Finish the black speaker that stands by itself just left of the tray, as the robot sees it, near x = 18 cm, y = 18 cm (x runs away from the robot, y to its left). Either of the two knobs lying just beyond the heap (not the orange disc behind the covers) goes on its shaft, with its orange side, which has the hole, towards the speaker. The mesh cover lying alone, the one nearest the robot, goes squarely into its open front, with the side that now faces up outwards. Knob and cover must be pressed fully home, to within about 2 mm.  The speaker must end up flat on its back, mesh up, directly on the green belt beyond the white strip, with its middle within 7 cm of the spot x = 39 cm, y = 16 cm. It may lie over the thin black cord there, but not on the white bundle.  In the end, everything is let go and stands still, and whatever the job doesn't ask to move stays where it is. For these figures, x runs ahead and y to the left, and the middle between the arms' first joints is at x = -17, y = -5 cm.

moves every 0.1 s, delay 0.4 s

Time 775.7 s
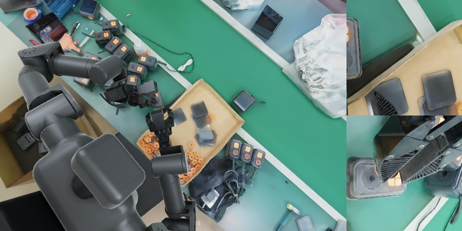C581 R478781299483571568597500525080e496741177 L474771309546588508517500401025e371713326

R498505503e505498501 L505503500
R500503503 L503502501
R500503503 L501503501
R499503504 L501504500
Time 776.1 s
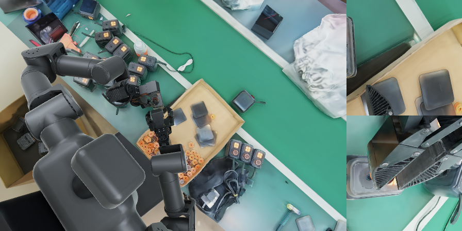C581 R477783300483571569597500524080e496742178 L476772309546588508517500401025e373714326

R498503505 L500506499
R498502503 L500505500
R499502503 L499504500
R499503504 L499505499
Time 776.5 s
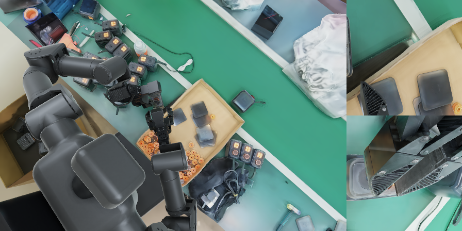C581 R477784301483571568597500524080e497741179 L477773309547588508517500401025e374715326

R499503505 L499506499
R499502504 L498505499
R499502504 L498504499
R498503504 L499504500
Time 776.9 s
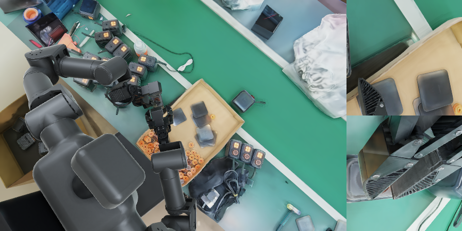C581 R477786302483571568597500524080e497741180 L477774309547588508517500401025e374716326

R498503505e505498503 L499503500
R499502504e506498502 L499503500
R501502503 L499503500
R500503503 L499504500
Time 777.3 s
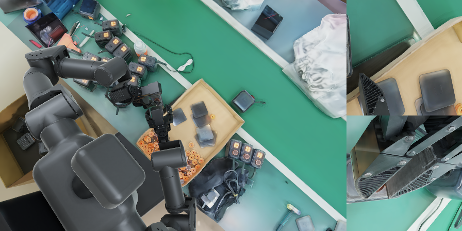C581 R477787304483571568597500524080e497741181 L477775309547588508517500401025e374717325

R498504504 L499504500
R498502504 L498504500
R499502504 L498504500
R499502504 L498504500
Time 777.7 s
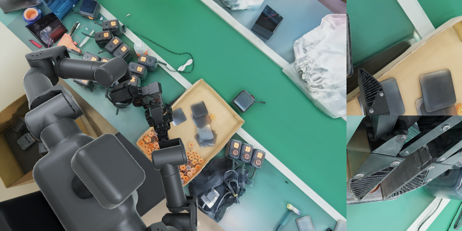C581 R476788305483571569597500524080e498741182 L477776309547588508517500401025e374717325

R498503505 L498504500
R498502504 L498503500
R499502504 L498503500
R499503504e505498502 L497503500
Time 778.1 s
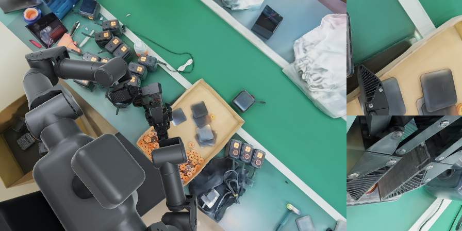C581 R476790306483571568597500524080e497741183 L477777309547588508516500401025e374717324

R499503504e505498503 L496504500
R500502503 L496504500
R500503503 L495505500
R500500500 L500500500500500500490
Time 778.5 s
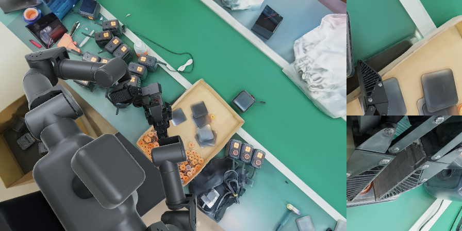C581 R475791308483571569597500524080e497741184 L477777309547588508517500401025e373717324

R500500500
hold
hold
hold
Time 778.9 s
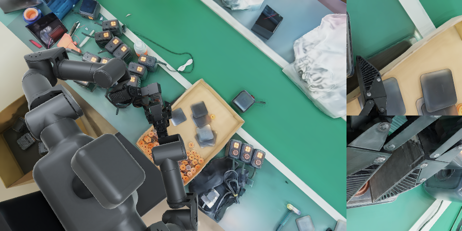C581 R475792309483571569597500524080e498741185 L477777309548588508517500401025e373717324

R499505505 L499501500500500500516
R498510510 L499501500500500500516
R498508507500500500460 L500500500500500500513
R499504501500500500460 L500500500500500500506
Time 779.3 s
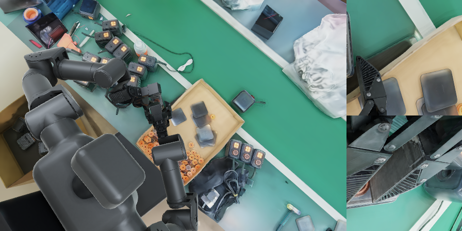C581 R475792309483571569597500524080e498741185 L477777309548588508517500401025e373717324

R499501499500500500468 L500500500
R499500500500500500487
R499500500500500500488
R499500499500500500488
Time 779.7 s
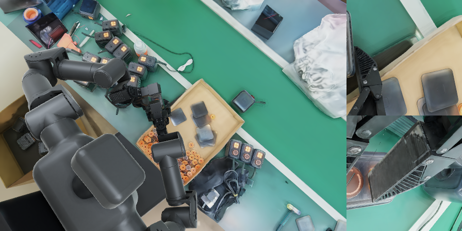C581 R475794312483570569597500524063e497741187 L477778309547588508517500401038e373717324

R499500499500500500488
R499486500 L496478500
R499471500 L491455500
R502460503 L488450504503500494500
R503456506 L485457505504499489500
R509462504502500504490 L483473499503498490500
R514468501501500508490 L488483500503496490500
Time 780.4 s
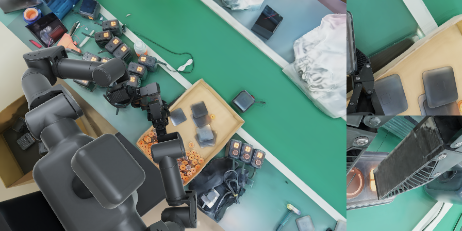C581 R474792310483572568597500524053e497741188 L475772308546588507517499401039e371715324

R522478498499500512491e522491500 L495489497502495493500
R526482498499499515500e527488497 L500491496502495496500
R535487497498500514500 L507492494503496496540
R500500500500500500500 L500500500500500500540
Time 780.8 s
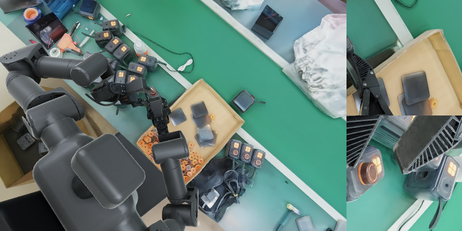C581 R475778310479570568597504525046e499740190 L471757309559580512518501402039e360709320

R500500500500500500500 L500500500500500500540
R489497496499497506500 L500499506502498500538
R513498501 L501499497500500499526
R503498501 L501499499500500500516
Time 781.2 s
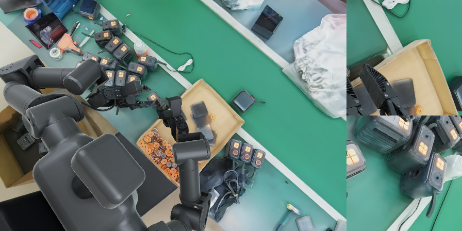C581 R484772309468567567595521525040e507737189 L471754308562576518524503403057e356712312

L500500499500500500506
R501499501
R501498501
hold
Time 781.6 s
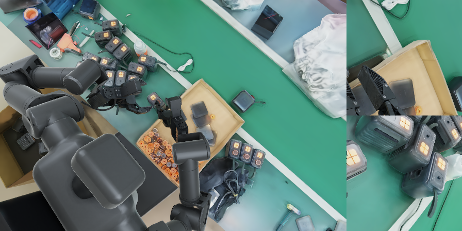C581 R482772308465567565594523526040e506737189 L471754309562576519525504403101e356712312

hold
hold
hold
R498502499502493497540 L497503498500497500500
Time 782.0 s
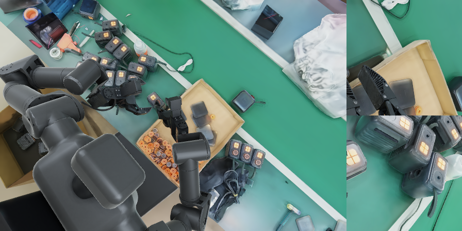C581 R482772308465567566594523526040e507737189 L471754309562576519525504403104e356712311

R496503497503487493540 L495506497499493500500
R498507495503485490531 L494507494498492500500
R496506495503484491512 L494507495499493500500
R497508495502484491500 L494508495499493500500
R498508496502485491500 L494508495498492500500
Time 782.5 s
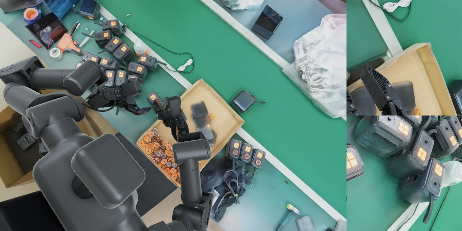C581 R481772309462566565592520533058e510735189 L470754309562576522528504404104e355713310

R498509496503486492500 L494508494498492499500
R498510496502486492500 L494508495499492499500
R497519498500492495500 L494508493498493500500
R497524503 L494508494498493500500
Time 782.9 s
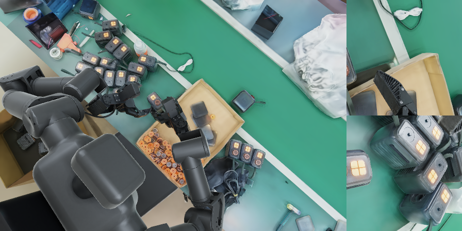C581 R479773307456568559584508553079e520728189 L468757308559576528539504408104e353716302

R494529502 L494508495498492500500
R493529503 L494508494498492500500
R493529503 L494507494499492500500e495497487
R494529503 L494508494499492500500e494495489
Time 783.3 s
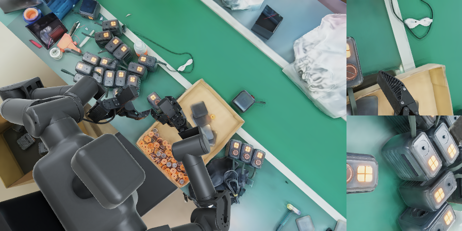C581 R478778307454570554576499565079e524724190 L465760307556576534549502413104e351718293

R495522501 L494509493498493500500
R496516500 L493509494498493500500
R498508500e494505499 L496506496499496500500
R499504499e495504498 L498504497
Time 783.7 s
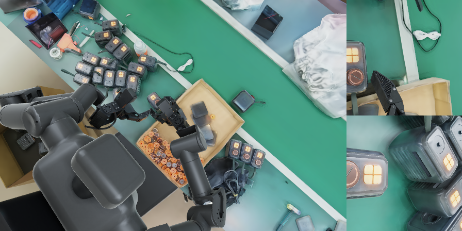C581 R476789309454570554576499565079e521727192 L463763306552576540559502419104e350718286

R498502499500501501460 L500501499
R499501499500500500460
R499501499500500500469
R500501499500500500487
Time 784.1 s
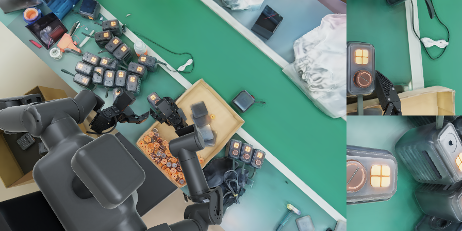C581 R475794310454571554576499565079e518729193 L461765305549576542565500424104e348717281

R499501499500500500488
R499500499500500500488
hold
R499485499 L497494497504500495500
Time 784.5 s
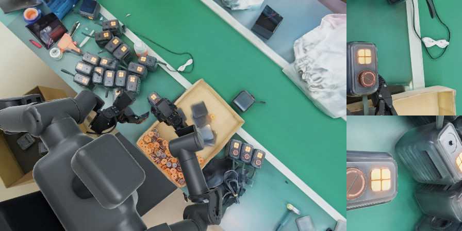C581 R475794310454570554576499565053e518729193 L461765304549576542565500424104e348716281

R500469500 L494488494508500491500
R503458503 L490490481506501491500
R505456504 L492491480506501491500e482463510
R511464501500502504490 L500496482505504495500e495487513
R516469501498504509490 L509499485504506500500
R526479499496506512490 L521494492506507500500
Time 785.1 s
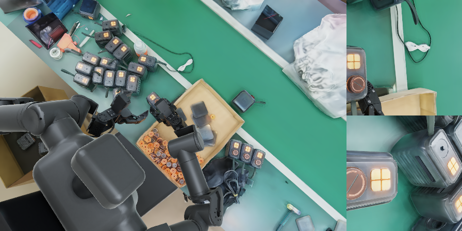C581 R474787309454571553576501565053e519728192 L461761305556566550566501425104e342709280

R530482498496507514490 L529492495506508499500
R534487497495509515490 L532491497506508498500
R532487497495508515490 L533490498506508498500
R532487497495508515490 L532490497506509498500
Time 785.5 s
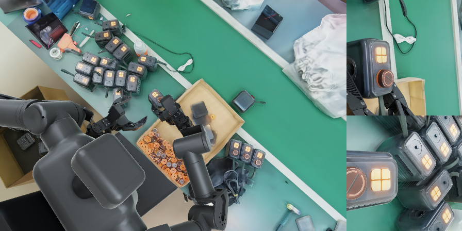C581 R478775308449568553577509563053e522726192 L462758300562559552562504421104e340705283

R532487496495508515490e500500497 L532490498506509497500e522523519
R533487496495508516490e500500499 L532491499505510496500e523520521
R531487497495508516490 L533492501505510497500
R531487497495508516490 L534495503504510497500
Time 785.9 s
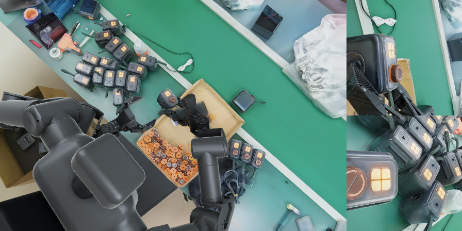C581 R489769306440560554579531553053e524725189 L474756298568554549552510415104e348716285

R531485498496508515490 L537495505503510496500
R529486499496507513490 L533498507503509497500
R525487499496506512490 L530498508502507497500
R517489500498504509490 L520499506501505498500
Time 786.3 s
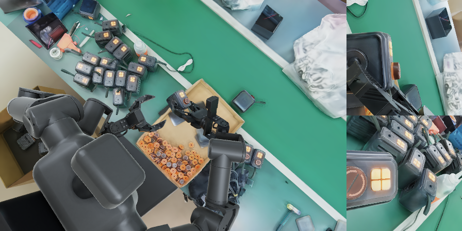C581 R501765303434550556574553542053e525724189 L487753297577548542540514410104e357725292

R512492500499503506490 L512499504501503498500
R505495501500501503490 L506500502
R502496502 L502501501
R500496502
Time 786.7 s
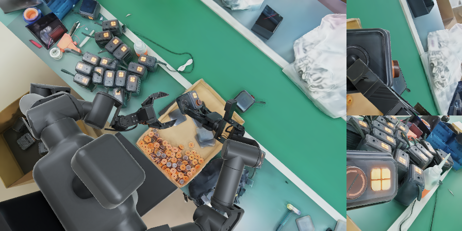C581 R511761302430541559567568531053e526722190 L499753298584544533530514406104e365729297

R500497501
R500497501
R500497501
R500498501
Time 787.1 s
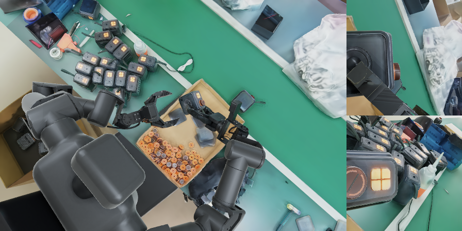C581 R513760302430539560564570530053e527721190 L502753299585543532528515405104e367730299

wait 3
L510505500498497499500
L520510501495494498500
L525511503496495498500
L525511507
L524510509
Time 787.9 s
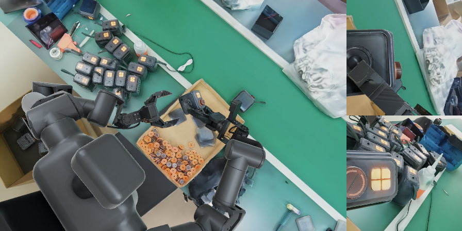C581 R513759302430538560564570530053e527721191 L502753299585542532529514405104e368731298

L524510510
L515505506500500500468
L505501502500500500468
L501500499499500500472
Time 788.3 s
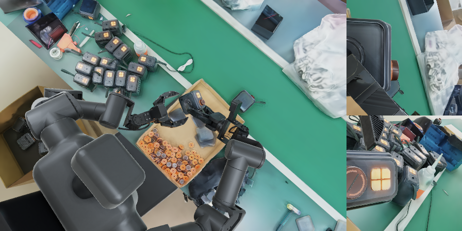C581 R513759302430538560564570530053e527721191 L511758301584542535533510406104e376737294

L500500499499500500484
L500500499499500500484
L500500499500500500484
R499500500500500500533
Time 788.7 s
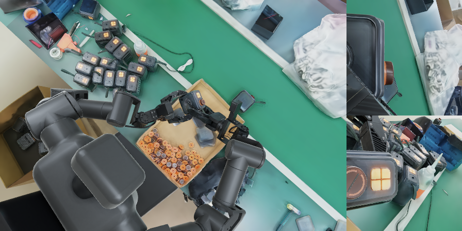C581 R513759302430538560564570530053e527721191 L516760303584542535534511406089e381739295

R499500500500500500533
R500501500500500500526
R501502499499500500510
R501502499
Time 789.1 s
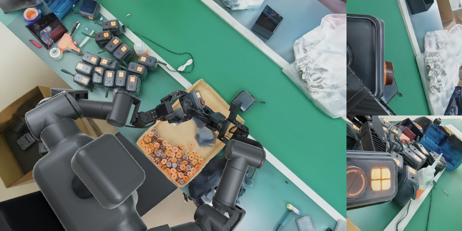C581 R513759302430538560564570530055e527721191 L516760303584542535534511406089e381739295

hold
hold
hold
R510495491 L498499507
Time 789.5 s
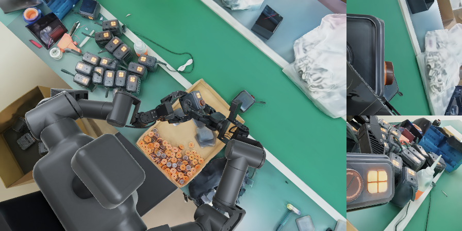C581 R513758302430538560564571530084e527721190 L516760303584543535533511406089e381739295

R521489482 L495498514
R529485478 L494498520
R529484479 L496499520
R528484479 L502504527496497506490
R528485478 L506509534491494512490
R529485478 L513503542491491512490e557519490
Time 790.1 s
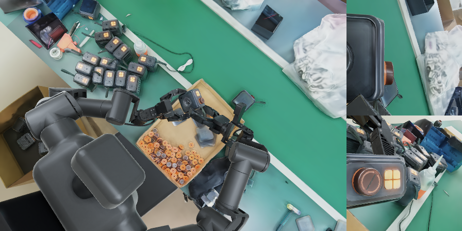C581 R518756297429538560564571530084e529719188 L515760306584543534533510406089e381738296

R529486478 L516502543492491511490e564514494
R529486478 L516504540491492512490
R528486478 L516505541491492512490
R518492487e502495493 L517504540491492512490
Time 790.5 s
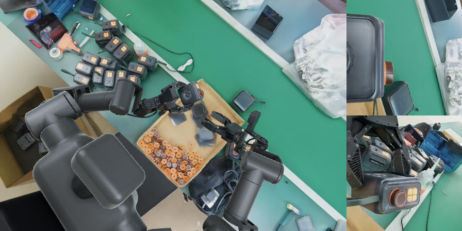C581 R529750288429538560563571530084e534713182 L515764316576556534537507407089e389740296

R507498496e499501498 L516506538490492512490e553480535
L515507540490492512490
L513509541491492513490
L514509536490492513490
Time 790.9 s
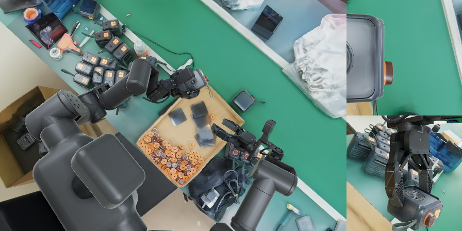C581 R539745280430538560564571530084e537708178 L521768330559573533546503411089e415743295

L514510532490493513490
L512518526492495510490e523463534
L511524522495496507490e511468532
L502536517499498505490
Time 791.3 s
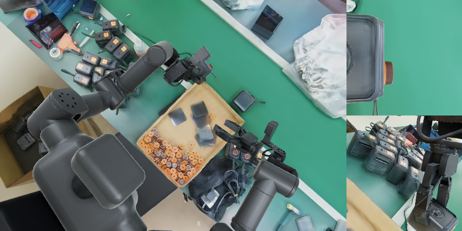C581 R540745279430539560564571530084e537708178 L526772345541587528556501417089e434733308

L501541510
L499539504
L498534503
L498522503e498496506
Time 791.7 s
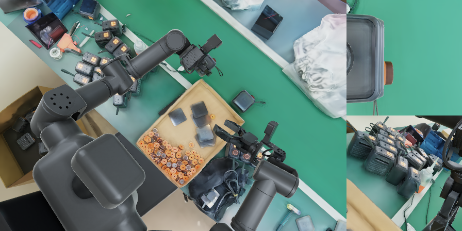C581 R540745279430538560564571530084e537708177 L531782354528594521562499421089e444721318

L497513503e497496507
L497509505
L499509503
L499505502
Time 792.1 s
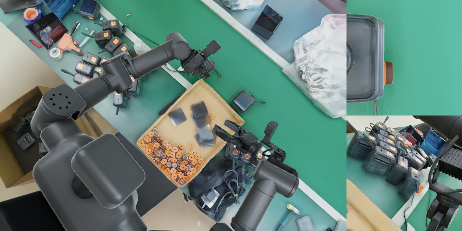C581 R540745279430538560564571530084e537708177 L532796355527594521562499421089e444720320

L499501502
hold
hold
hold
